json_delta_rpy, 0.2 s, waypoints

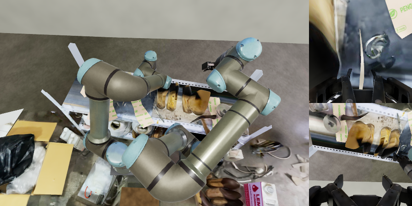R 377 -274 948, 47 0 -88, 0 100 0, 88. L 553 46 553, 0 0 -100, 10 100 0, 44. Camera -174 44 1605, 48 -2 -88, -1 -100 2

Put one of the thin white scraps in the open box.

{"left": {"position": {"x": -0.1, "y": 0.1, "z": 0.1}, "grip": 0.06}}
